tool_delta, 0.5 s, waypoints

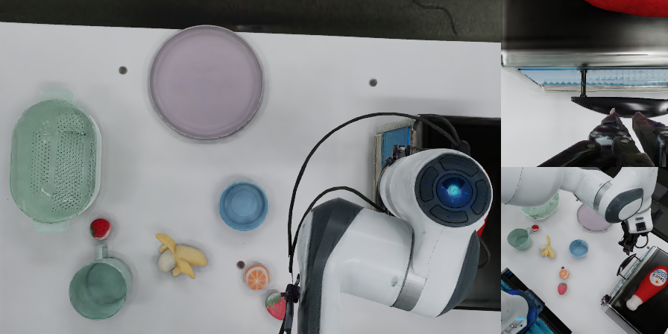R 287 800 2, 22 98 -1, -4 0 -100, 11. Camera 1063, 4 100 5, 100 -4 0

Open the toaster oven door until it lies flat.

R508499513500499502498
